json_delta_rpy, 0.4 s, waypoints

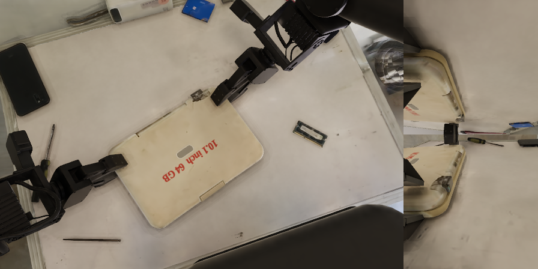R 423 -87 29, -22 76 -61, 17 -58 -79, 37. L 345 169 29, 23 -77 -60, 17 -58 80, 37. Camera 166 43 756, 25 -8 -96, -30 -95 0

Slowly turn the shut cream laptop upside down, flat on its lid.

{"right": {"position": {"x": -4.0, "y": 9.9, "z": 10.9}, "rotation": {"roll": 1.2, "pitch": 0.2, "yaw": 0.4}}, "left": {"position": {"x": 1.6, "y": -7.8, "z": 10.1}, "rotation": {"roll": -0.9, "pitch": -0.4, "yaw": 0.0}, "grip": 0.34}}
